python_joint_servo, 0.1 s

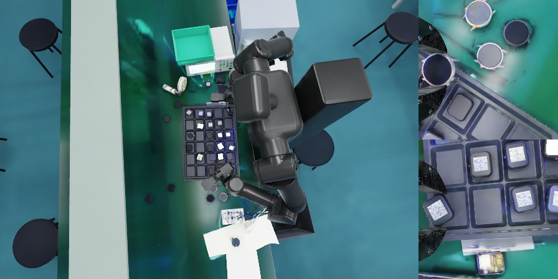R joints 52 -25 -1 -134 -75 58 -57, 42 -228 55, 2 -1 -100, -19 -98 1, 48. L joints 23 33 -20 -122 101 31 82, 167 179 62, 1 1 -100, 43 -90 -1, 47. Camera 266 296 1483, -4 -24 -97, -99 16 1
right.servo_j([0.914, -0.435, -0.018, -2.331, -1.315, 1.005, -0.999])
right.gripper.move(0.048)
left.servo_j([0.403, 0.573, -0.356, -2.133, 1.764, 0.545, 1.431])
left.gripper.move(0.047)

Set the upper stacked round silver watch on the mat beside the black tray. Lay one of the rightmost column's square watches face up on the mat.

right.servo_j([1.095, -0.415, 0.037, -2.343, -1.126, 0.856, -0.860])
right.gripper.move(0.037)
left.servo_j([0.480, 0.534, -0.487, -2.195, 1.621, 0.542, 1.431])
left.gripper.move(0.040)
